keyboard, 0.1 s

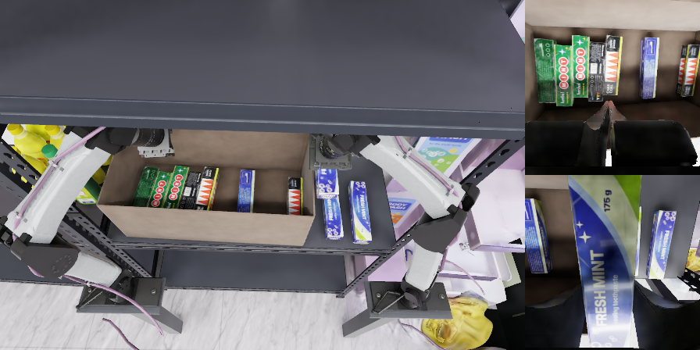R 166 687 461, 3 87 50, 100 -2 -2, 47. L -219 648 475, 16 80 58, 99 -16 -5, 0. Camera 948, 1 85 53, 100 -1 0

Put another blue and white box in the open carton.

R> a12 r1 j2 x27
